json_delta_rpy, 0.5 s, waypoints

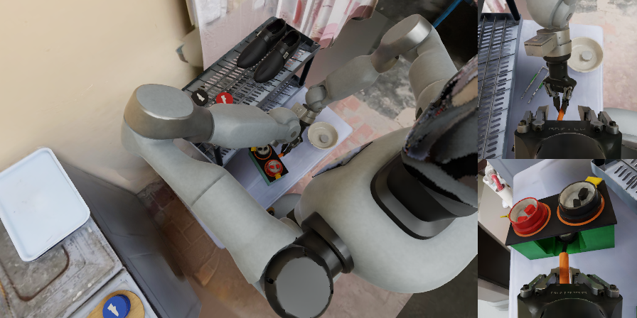R 283 -159 39, -18 64 -74, 93 -13 -34, 17. L 281 -144 236, 7 -41 -91, -99 -16 0, 50. Camera 88 256 1091, 27 -21 -94, -62 -79 0

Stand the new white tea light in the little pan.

{"right": {"position": {"x": 0.0, "y": 6.9, "z": -0.5}, "rotation": {"roll": -0.2, "pitch": 0.2, "yaw": 0.1}, "grip": 0.41}, "left": {"position": {"x": -0.2, "y": -0.2, "z": 0.0}, "rotation": {"roll": 0.0, "pitch": 0.0, "yaw": 0.1}, "grip": 0.50}}
